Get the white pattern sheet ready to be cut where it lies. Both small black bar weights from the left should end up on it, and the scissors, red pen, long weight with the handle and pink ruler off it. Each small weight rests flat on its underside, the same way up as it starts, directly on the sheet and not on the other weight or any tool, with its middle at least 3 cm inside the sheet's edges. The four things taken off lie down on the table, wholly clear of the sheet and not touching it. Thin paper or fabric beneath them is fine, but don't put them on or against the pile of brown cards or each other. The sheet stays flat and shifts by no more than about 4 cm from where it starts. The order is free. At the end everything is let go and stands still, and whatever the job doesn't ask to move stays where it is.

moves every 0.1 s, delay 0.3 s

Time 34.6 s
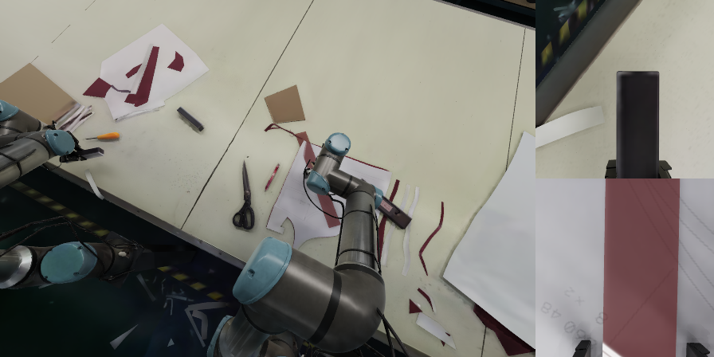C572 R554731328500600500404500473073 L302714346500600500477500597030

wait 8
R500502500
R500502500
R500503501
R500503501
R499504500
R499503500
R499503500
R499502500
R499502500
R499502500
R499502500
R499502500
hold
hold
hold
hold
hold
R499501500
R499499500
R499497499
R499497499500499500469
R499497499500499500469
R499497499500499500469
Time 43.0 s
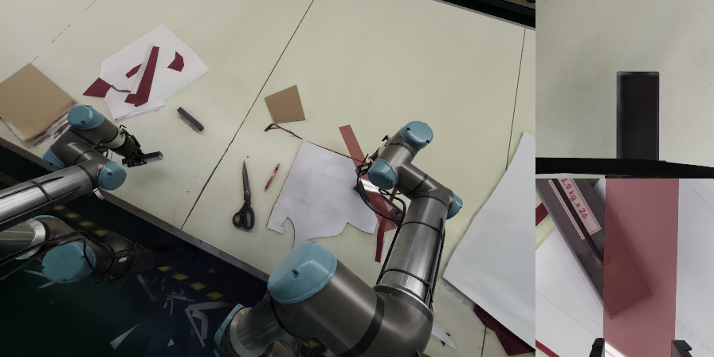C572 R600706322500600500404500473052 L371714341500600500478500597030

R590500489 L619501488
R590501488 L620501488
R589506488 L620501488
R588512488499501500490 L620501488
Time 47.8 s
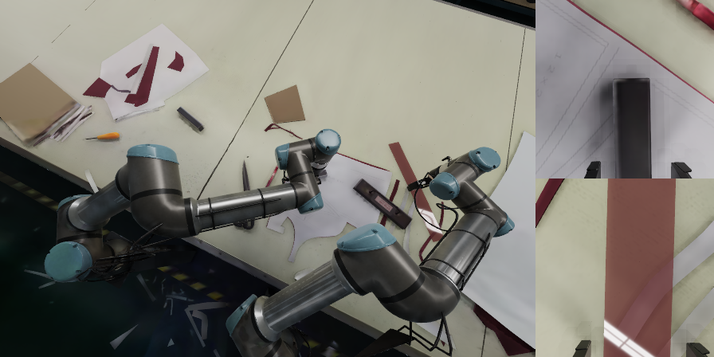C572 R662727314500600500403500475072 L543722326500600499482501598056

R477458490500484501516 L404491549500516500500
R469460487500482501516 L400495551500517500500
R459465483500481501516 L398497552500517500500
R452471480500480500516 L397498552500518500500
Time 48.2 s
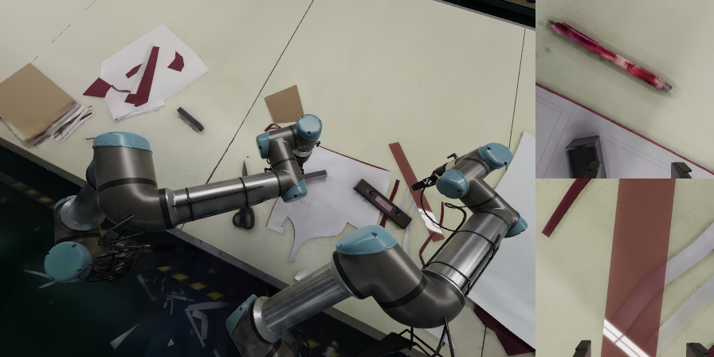C572 R660718313501600500406501466072 L527716335500600499497501600056

R447480477500481500510 L397499552500518500500
R443487475500482500500 L397499552500519500500
R443493475500484500500 L397499552500519500500
R443498475500486500500 L397499552500519500500
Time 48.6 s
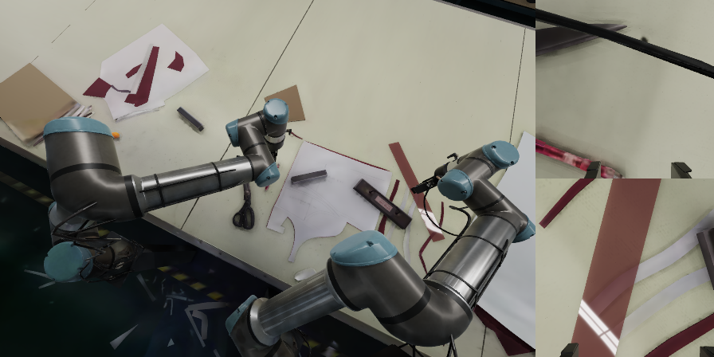C572 R652709309500600500412500452088 L503715347500600499511501599056

R446501476500487500500 L397500552501519500500
R449504478500488500500 L397500552501519500500
R454506480500489500500 L397500552501519500500
R459508482499489500500 L397500552500519500500
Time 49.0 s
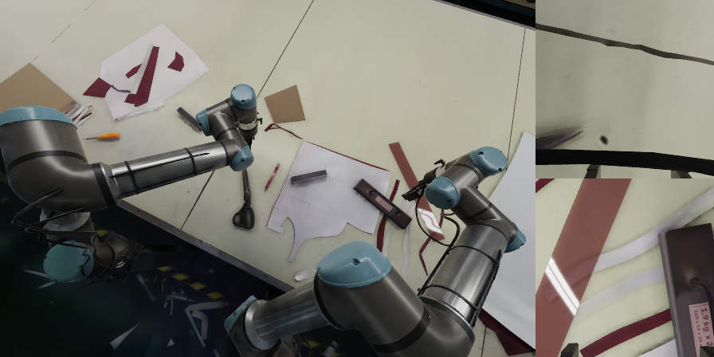C572 R638707304500600500419500441088 L478715360499600499527501596056

R466510485499489501500 L397499552500518500500
R471512487499489501500 L397500552500517500500
R479513490500492500500 L400500550500515499500
R484514493500494500500 L403501549500514499500
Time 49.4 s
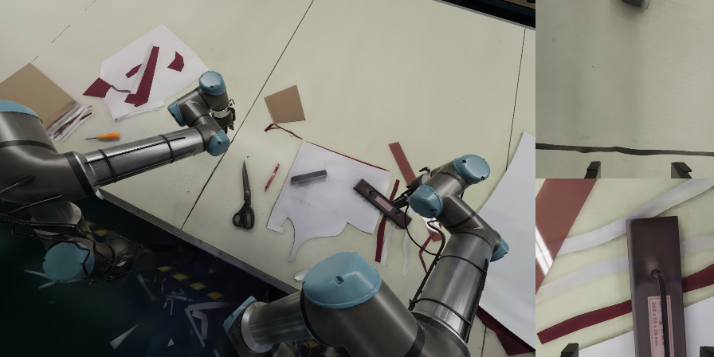C572 R627708299500600500425500434088 L454715373499600500541501591056

R490511496500497500500 L413503543500513500500
R494508498 L422504539500513500500
R496505499 L439507530500513500500
R497503499 L452510524500512500500
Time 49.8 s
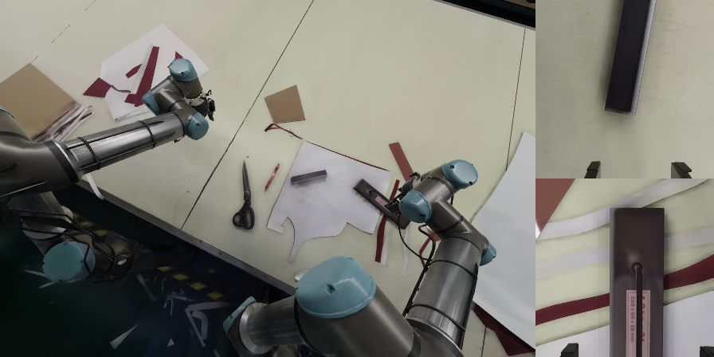C572 R622710296500600500430500428088 L430715385500600500553501585056

R498502499 L468510515500509500500
R498502500 L480508509500506500500
L489505505500503500500
L494503503
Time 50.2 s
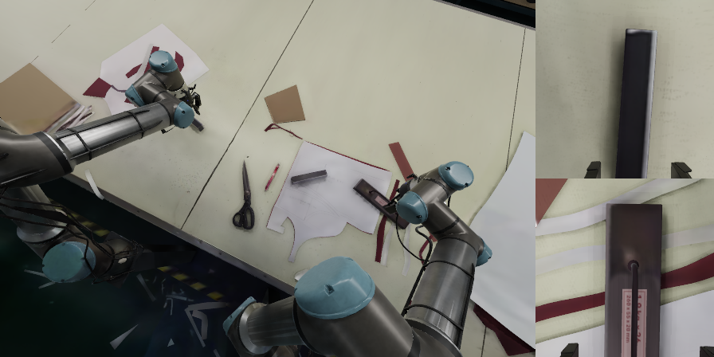C572 R621712296500600500431500428088 L414716393500600500562500579056

L497502501
L498502501
hold
hold
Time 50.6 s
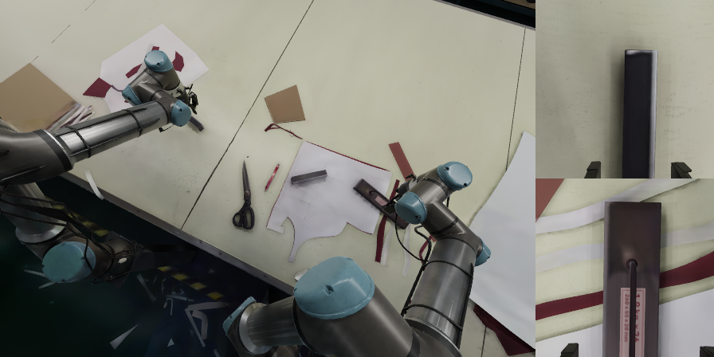C572 R620712296500600500431500428088 L411717395500600500565500576056

hold
hold
hold
hold
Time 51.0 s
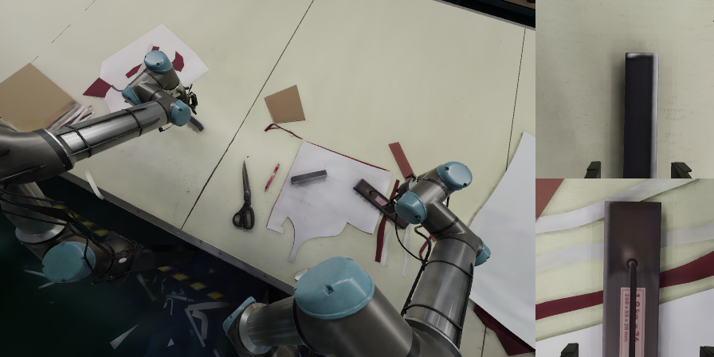C572 R620712296500600500431500428088 L410718395500600500565500576056

R502507501 L501503501
R503513502 L501506503
R503519502 L500511506
R503523502500499500500 L498514508
R502526501 L496515509
R500527500 L494515509
R500527499 L494515508
R500527499 L494515508
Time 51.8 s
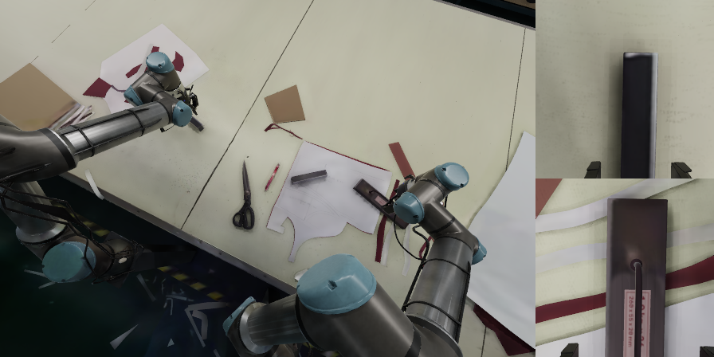C572 R621716297500600500431500428088 L410720396500600500565500576056

R500527499 L494514507
R500526499 L494514506
R500524499 L495513505
R500522499 L496511504
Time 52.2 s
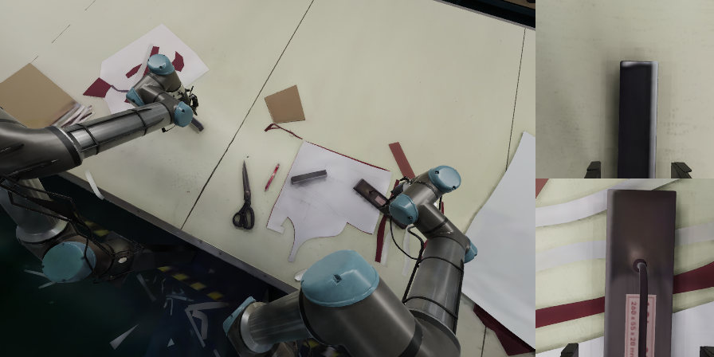C572 R621722297500600500432500427088 L409724398500600500565500576056

R500516499 L497508502
R499511499 L498506501
R499507499500500500460 L499503500500500500460
R499504499500500500460 L499502500500500500460
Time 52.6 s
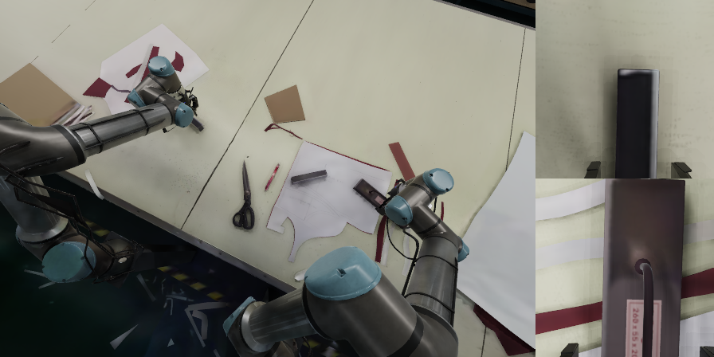C572 R621727297500600500432500427088 L408727399500600500565500576056

R500502499500500500460 L499501500500500500460
hold
R500498499500500500460 L499497500500500500462
R500496499500500500469 L500493500500500500477
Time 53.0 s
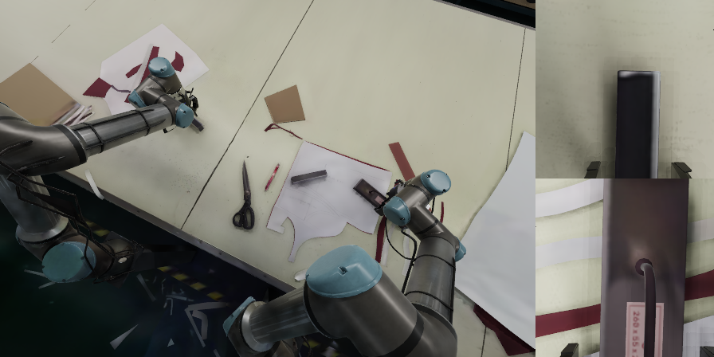C572 R621729297500600500432500427085 L408728399500600500565500576051

R500490499500500500477 L500484500500500500478
R500485499500500500477 L500475500500500500477
R500478499500500500477 L501465501
R502472501 L501457502
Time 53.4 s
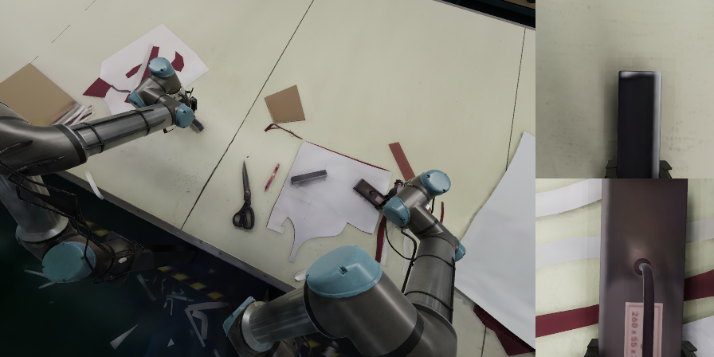C572 R621729297500600500432500427058 L407728399500600500564500576031

R503469502 L501458502
R504469502 L501460502
R503476502 L501470502
R503482502 L501479502
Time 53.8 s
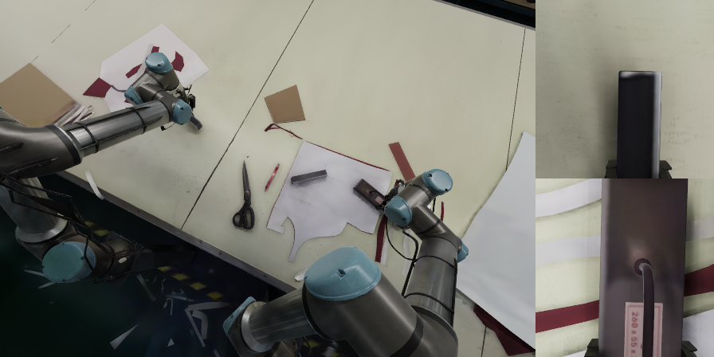C572 R620727296499600499432499427058 L407722399500600499564501576031

R503487502 L501486502
R503490502 L501491502
R503491502 L501493501
R503493502 L501496501
